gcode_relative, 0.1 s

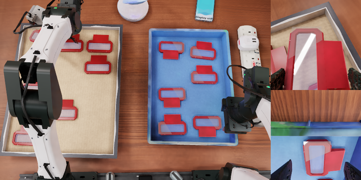R 189 -261 61, -1 14 -99, -100 3 2, 60. L 481 316 102, 25 61 -76, 90 -42 -5, 70. Camera 35 22 888, 30 0 -95, -1 -100 -1

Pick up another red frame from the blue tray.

T1 G91 G1 X0.0 Y0.0 Z0.0 A0.0 B0.0 C0.0 S59.1
T2 G91 G1 X2.1 Y1.4 Z-3.0 A0.6 B-0.2 C3.3 S55.2
